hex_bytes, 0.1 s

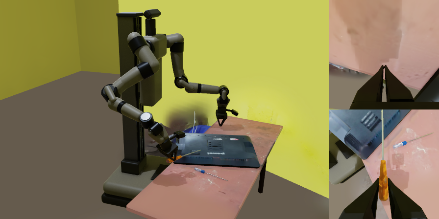R 41 760 1371, 36 89 27, 59 1 -81, 21. L 382 822 1949, -1 100 0, -5 0 -100, 4. Base. Camera 851, 0 34 94, 100 0 0

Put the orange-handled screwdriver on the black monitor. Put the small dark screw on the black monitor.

8078198277F07F67DFFFF81B8507587D782582DFFF800800800
